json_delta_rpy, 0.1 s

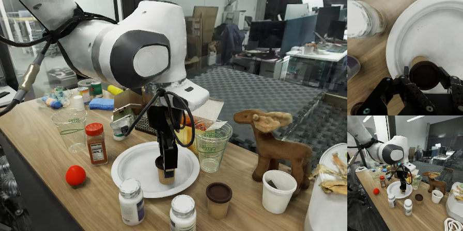R 609 -18 45, 0 0 -100, 58 81 0, 51. Camera 304 -337 392, 65 62 -44, 69 -72 -1

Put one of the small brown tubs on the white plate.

{"arm": {"grip": 0.14}}
